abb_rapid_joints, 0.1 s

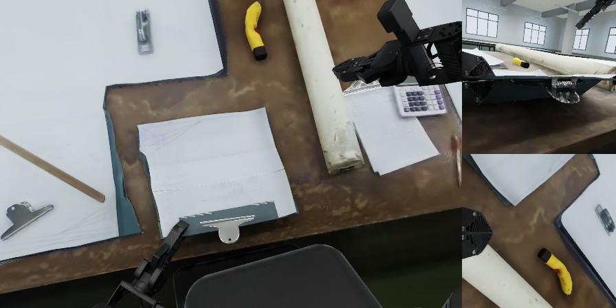R joints -61 -79 48 -112 -68 59 27, 504 -298 233, 43 44 -79, 71 -70 -1, 0. L joints -18 79 -101 -134 -43 34 43, 229 132 70, 76 -62 -20, -25 0 -97, 4. Camera 153 23 859, 29 -5 -95, -17 -98 0
T_ROB_R: MoveAbsJ [-60.8,-79.1,48.4,-112.4,-67.8,59.1,26.6], vmax, fine, tool0;
T_ROB_R: g_MoveTo 0.0;
T_ROB_L: MoveAbsJ [-17.7,78.6,-101.2,-133.5,-42.9,34.3,42.6], vmax, fine, tool0;
T_ROB_L: g_MoveTo 4.4;

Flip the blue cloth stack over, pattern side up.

T_ROB_L: MoveAbsJ [-14.9,75.3,-101.9,-129.3,-44.4,36.4,46.8], vmax, fine, tool0;
T_ROB_L: g_MoveTo 0.0;
